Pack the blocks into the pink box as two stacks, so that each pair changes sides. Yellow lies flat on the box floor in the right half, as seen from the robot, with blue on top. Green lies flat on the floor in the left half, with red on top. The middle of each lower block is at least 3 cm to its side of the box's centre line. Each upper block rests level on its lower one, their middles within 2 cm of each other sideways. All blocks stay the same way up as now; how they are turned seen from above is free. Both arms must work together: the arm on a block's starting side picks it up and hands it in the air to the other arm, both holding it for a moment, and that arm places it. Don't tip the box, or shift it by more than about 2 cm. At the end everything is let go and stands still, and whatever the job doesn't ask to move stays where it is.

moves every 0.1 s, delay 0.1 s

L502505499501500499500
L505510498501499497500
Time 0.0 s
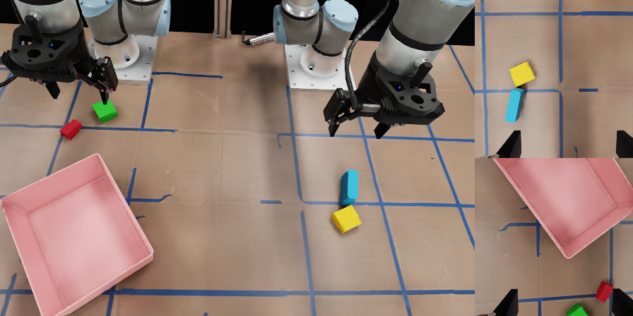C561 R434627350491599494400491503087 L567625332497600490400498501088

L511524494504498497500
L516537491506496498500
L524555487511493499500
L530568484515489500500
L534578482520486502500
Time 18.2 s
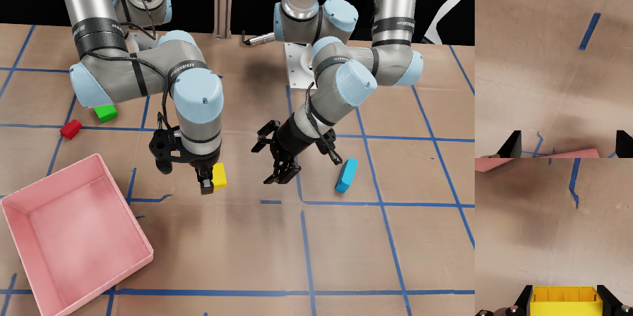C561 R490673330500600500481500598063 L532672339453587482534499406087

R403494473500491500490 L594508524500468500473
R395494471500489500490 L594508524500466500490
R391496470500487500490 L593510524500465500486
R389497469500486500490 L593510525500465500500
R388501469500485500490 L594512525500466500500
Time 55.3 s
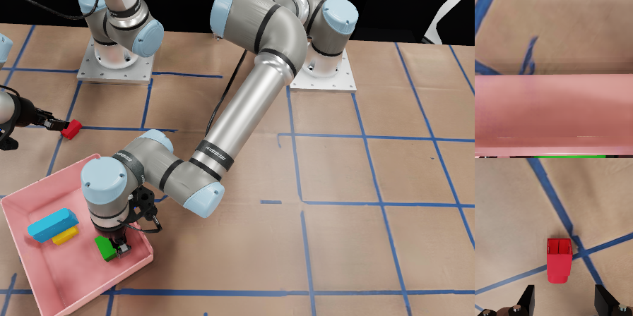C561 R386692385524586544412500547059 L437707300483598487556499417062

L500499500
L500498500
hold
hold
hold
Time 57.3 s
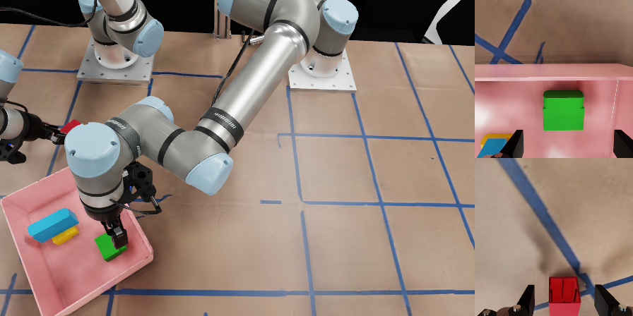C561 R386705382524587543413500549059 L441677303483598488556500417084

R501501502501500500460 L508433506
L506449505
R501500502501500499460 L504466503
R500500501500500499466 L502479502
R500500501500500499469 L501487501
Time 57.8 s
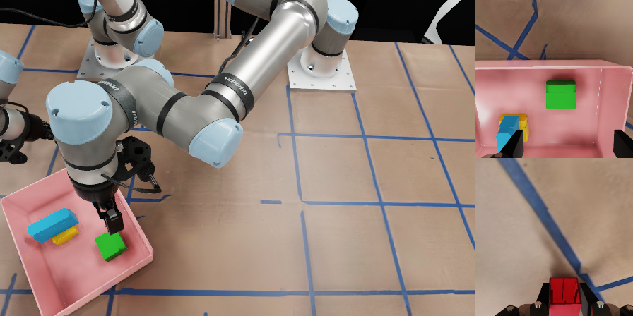C561 R386705383524586544413499549031 L443661304483598488556500417084

R500500500500500500469 L501492501
R500500500500500500469 L501494500
L500496500
L500498500
hold
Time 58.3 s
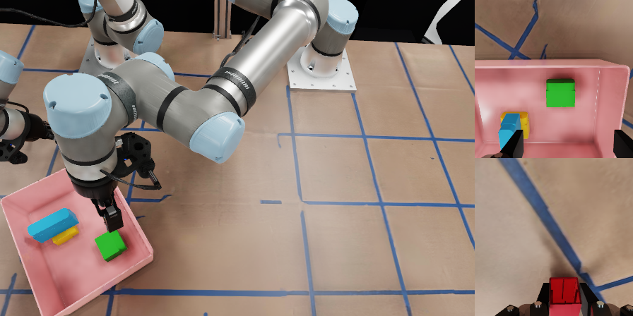C561 R386705383524586544413500549031 L443659304483598488556500417084

hold
hold
hold
hold
R500494500 L501502503500500500476
R500488500 L501503506501501500476
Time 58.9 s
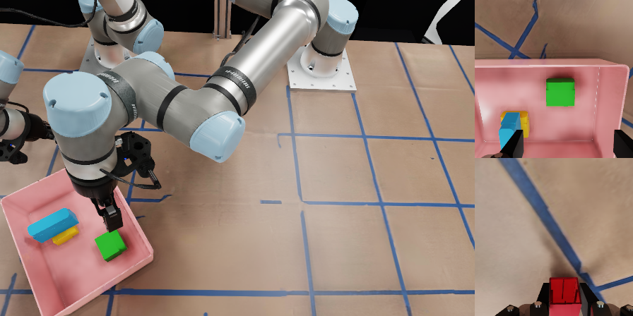C561 R386705383524586544413500549031 L443659304483598488556500417084

R501472498500501500490 L503502515501503500476
R501456496499502500490 L504502522501505500490
R507437487499505500490 L505502527500506500490
R514423479499508500490 L506502529500506500500
R526420464499511500490 L505501525500505500500
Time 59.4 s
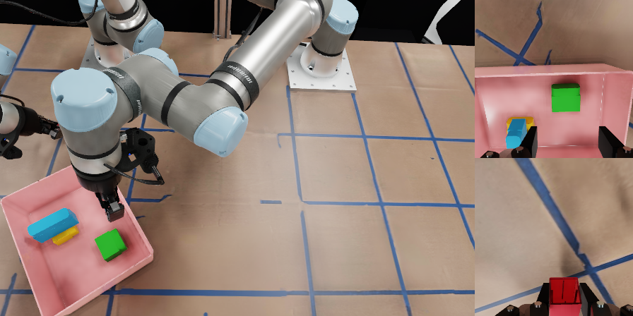C561 R387694382526586544414500551031 L445659310482598489553500415060

R537421451499513500490 L504501521500503500500
R547433438499516500490 L502500514
R555443429499517500490 L501500509
R561457422500519500490 L500500505
R564468418500519500490 L500500503
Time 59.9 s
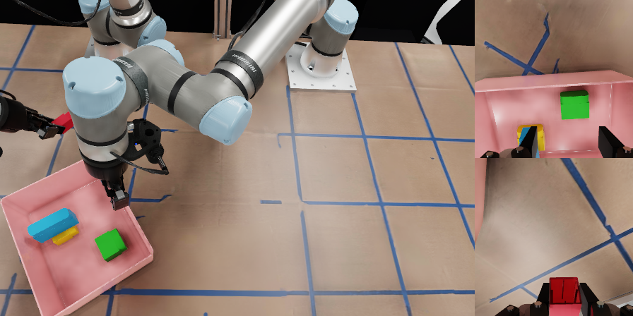C561 R400674365532586539423500564031 L446660314482598489551500414060

R567479415500520500490
R568486414500520500490
R569494413500519500490
R569498412500518500490
R566503415499516500490
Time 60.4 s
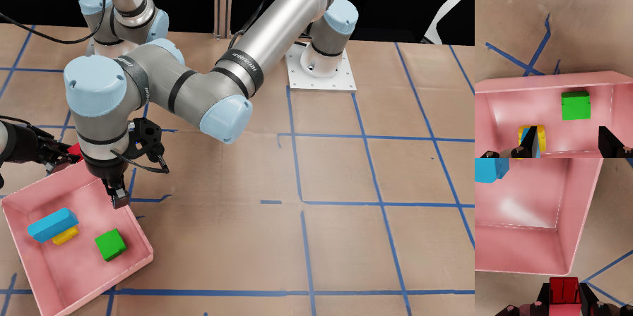C561 R419669339539586532438499578031 L446660315482598490551500414060

R563505419499514500490
R555506429499511500490
R548506438499509500490
R537504453499506500490
R528503464500504500490
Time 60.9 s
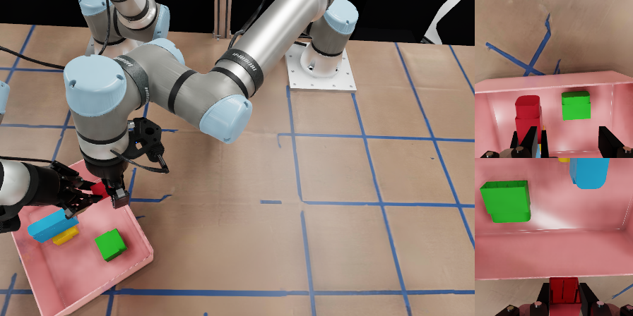C561 R435671317543586527448499585031 L446660315482598490551500414060

R518501477
R510500485
R505499492
R502499495
R501498497
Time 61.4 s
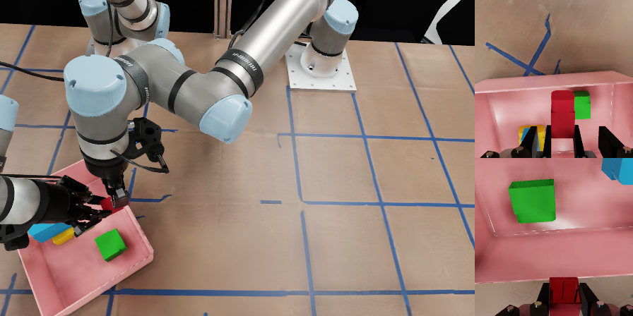C561 R439672311543586526449499586031 L446660315482598490551500414060

R500498498
R500498499
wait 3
L501505500
L501509500
L501519500
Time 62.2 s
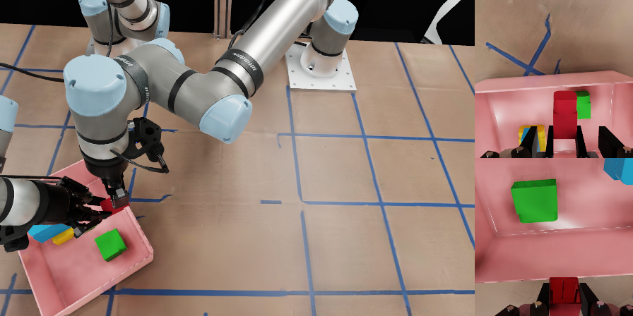C561 R440672311543586526450499586031 L446660315482598489551500414060

L501529500
L501532500
L501534500
L501530500
L501526500
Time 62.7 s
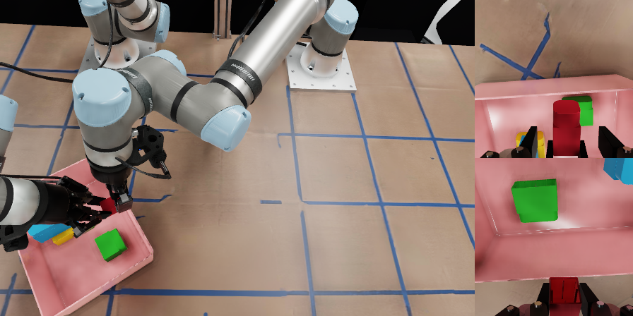C561 R440671311543586526450499586031 L446668315482598489551500414060

L500521500
L500517500
L500513500
L500509500
L500506501500500500460
